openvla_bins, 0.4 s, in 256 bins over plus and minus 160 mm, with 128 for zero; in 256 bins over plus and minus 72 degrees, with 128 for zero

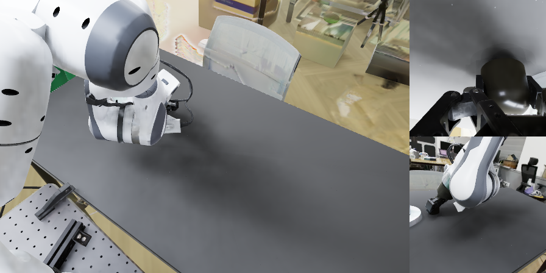R -156 -93 1001, -4 8 100, -100 5 -4, 52. Camera 748, 0 -63 -78

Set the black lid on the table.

154 145 97 92 151 174 31
